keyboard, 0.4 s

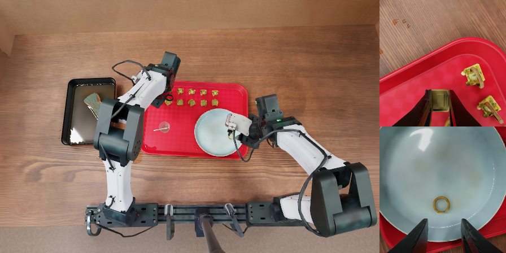R 162 861 254, -41 89 20, 31 -8 95, 35. L -145 886 410, -29 94 19, 51 -2 86, 19. Camera 928, -1 95 31, 100 1 0

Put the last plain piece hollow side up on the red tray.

R> f1 L> x7
